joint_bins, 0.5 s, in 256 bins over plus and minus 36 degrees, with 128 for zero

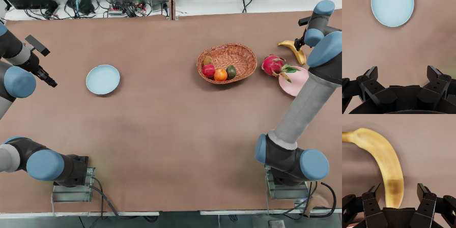R joints -204 -52 88 -133 -103 -32, 682 -739 73, 3 -25 -97, 12 -96 25, 60. L joints -203 -117 116 -90 -90 17, 333 530 341, 3 0 -100, -64 -77 -2, 85. Camera -101 4 1053, 36 3 -93, 0 -100 -3

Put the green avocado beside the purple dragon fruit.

130 122 125 137 128 130 179 128 128 128 128 128 128 255
